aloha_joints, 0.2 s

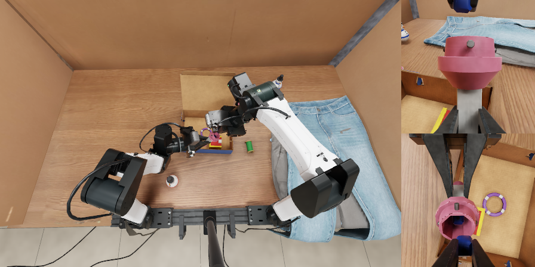R joints 24 100 92 -73 -25 -74, 294 -45 210, -3 44 -90, 99 15 4, 10. L joints -18 102 28 53 59 18, 281 0 134, 17 -97 -18, -98 -18 0, 16. Camera 43 25 826, 36 0 -93, -3 -100 -1
[-0.315, 1.783, 0.481, 0.929, 1.036, 0.314, 0.17, 0.424, 1.739, 1.599, -1.269, -0.432, -1.283, 0.11]

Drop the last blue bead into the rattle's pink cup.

[-0.315, 1.783, 0.481, 0.929, 1.036, 0.314, 0.00, 0.430, 1.749, 1.571, -1.258, -0.464, -1.290, 0.00]
